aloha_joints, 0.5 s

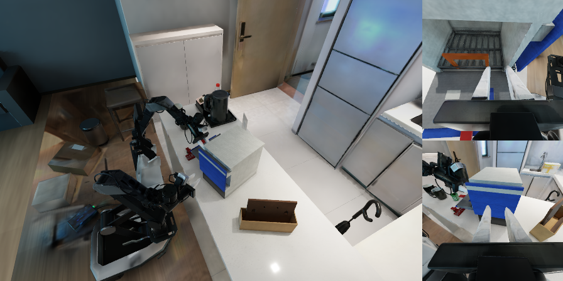R joints -30 55 -8 -42 60 -6, 223 -295 269, 86 51 -9, 51 -86 1, 30. L joints -39 121 -77 -16 -32 16, 375 -49 184, 25 -88 -41, -95 -30 5, 36. Camera 87 -825 1055, 27 66 -70, 93 -38 0
[-0.672, 2.110, -1.350, -0.274, -0.562, 0.287, 0.36, -0.519, 0.962, -0.143, -0.737, 1.055, -0.110, 0.29]

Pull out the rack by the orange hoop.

[-0.633, 2.157, -1.323, -0.380, -0.581, 0.311, 0.36, -0.519, 0.962, -0.143, -0.737, 1.055, -0.110, 0.30]
